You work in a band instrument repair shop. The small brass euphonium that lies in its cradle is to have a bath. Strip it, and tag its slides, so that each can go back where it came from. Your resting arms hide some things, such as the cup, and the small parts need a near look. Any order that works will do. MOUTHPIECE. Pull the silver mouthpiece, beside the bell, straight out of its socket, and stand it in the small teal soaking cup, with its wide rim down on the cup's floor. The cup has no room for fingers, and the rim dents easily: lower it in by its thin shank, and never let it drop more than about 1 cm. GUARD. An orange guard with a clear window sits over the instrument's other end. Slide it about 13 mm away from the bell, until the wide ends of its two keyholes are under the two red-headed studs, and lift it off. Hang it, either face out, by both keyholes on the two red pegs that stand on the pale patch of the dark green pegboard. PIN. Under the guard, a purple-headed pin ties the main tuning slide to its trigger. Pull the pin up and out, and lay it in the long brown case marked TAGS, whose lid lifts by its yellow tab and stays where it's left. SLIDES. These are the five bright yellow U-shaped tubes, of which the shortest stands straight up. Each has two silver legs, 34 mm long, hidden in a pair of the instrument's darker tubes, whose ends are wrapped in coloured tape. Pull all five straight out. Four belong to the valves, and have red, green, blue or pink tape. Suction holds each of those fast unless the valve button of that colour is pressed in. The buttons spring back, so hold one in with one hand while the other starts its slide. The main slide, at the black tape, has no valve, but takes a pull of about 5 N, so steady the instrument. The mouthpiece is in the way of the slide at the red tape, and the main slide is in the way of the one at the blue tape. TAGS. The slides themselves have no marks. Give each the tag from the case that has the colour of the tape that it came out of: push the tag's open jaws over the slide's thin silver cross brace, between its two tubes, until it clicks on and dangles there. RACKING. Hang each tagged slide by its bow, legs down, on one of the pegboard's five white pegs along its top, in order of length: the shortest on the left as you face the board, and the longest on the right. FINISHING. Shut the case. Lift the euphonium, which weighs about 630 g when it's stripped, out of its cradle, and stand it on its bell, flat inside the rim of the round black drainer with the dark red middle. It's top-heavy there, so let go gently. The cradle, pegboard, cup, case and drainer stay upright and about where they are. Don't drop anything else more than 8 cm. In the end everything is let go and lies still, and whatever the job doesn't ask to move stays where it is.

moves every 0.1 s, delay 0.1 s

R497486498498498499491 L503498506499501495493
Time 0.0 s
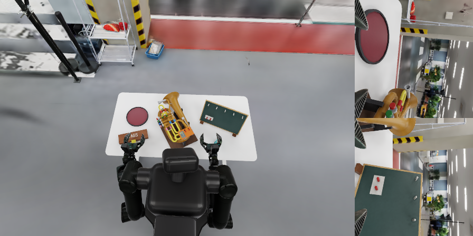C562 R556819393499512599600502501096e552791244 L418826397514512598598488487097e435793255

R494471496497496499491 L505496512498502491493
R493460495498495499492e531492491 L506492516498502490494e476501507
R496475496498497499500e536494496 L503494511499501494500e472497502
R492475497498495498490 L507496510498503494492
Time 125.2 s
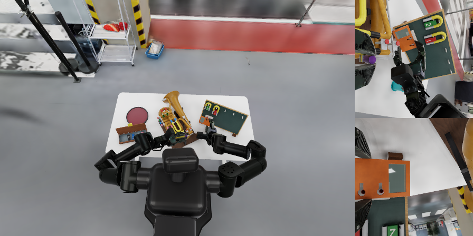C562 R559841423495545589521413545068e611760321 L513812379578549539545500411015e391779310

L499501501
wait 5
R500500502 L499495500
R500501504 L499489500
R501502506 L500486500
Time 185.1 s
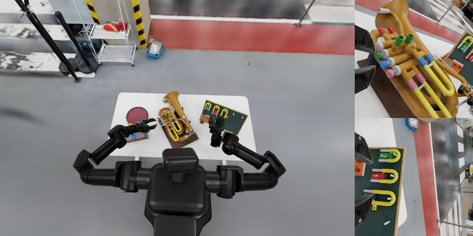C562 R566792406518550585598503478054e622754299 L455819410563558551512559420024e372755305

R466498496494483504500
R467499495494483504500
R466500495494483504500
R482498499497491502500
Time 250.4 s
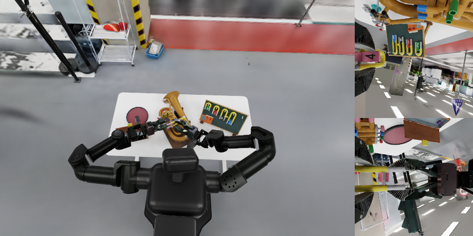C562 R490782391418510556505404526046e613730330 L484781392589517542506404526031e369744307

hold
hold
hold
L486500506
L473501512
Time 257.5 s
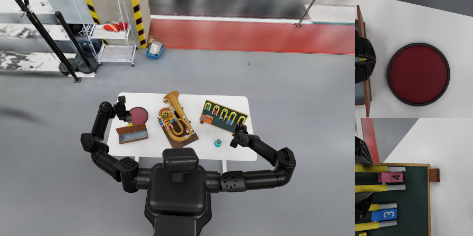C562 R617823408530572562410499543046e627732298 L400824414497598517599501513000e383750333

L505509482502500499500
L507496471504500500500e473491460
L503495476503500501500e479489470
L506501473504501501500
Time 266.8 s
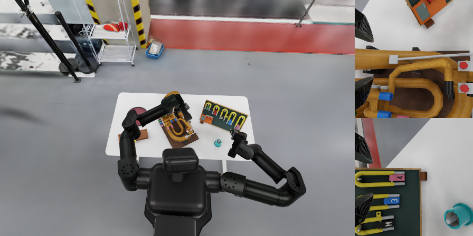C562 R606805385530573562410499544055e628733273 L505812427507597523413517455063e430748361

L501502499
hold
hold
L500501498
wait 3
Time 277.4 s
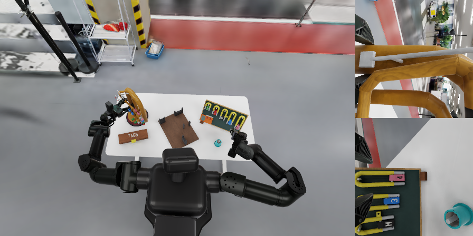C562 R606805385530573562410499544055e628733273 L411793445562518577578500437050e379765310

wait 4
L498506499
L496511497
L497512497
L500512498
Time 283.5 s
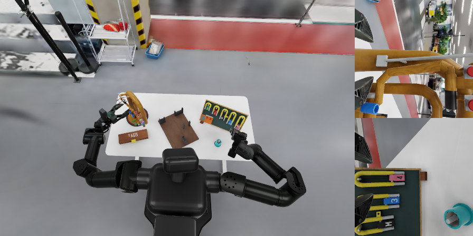C562 R606805385530573562410499544055e628733273 L401797434562517577578501437063e375763302

L489500484499500500511
L489499487499500501508
L492499489
L494499491
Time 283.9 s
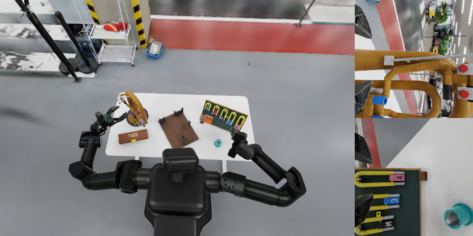C562 R606805385530573562410499544055e628733273 L396796428562517577578500437074e373759298

L495499492
L495499494
L496499494
L495499494
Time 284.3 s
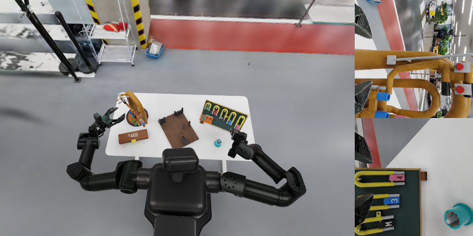C562 R606805385530573562410499544055e628733273 L394796425562517577578500437074e372758296

L496499494e500501495
L498500497
hold
hold
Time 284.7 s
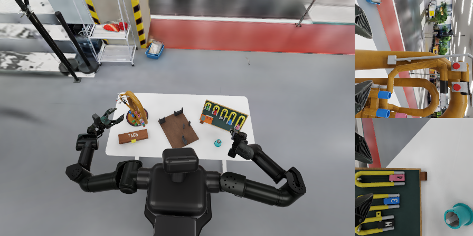C562 R606805385530573562410499544055e628733273 L393795424562517577578501437074e372757294

hold
hold
hold
hold
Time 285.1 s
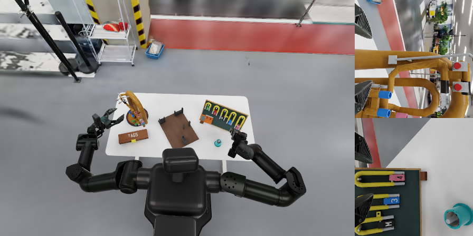C562 R606805385530573562410499544055e628733273 L393795424562517577578501437074e372758294

hold
hold
hold
hold
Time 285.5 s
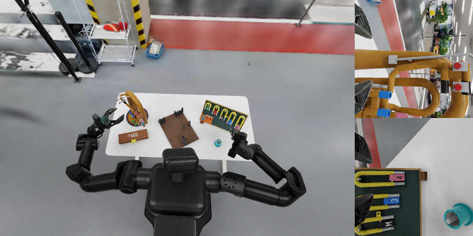C562 R606805385530573562410499544055e628733273 L393795424562517577578501437074e372758294

hold
hold
hold
hold
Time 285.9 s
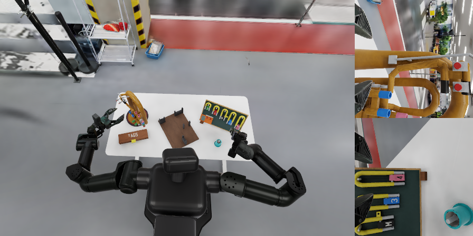C562 R606805385530573562410499544055e628733273 L393795424562517577578501437074e372758294

done
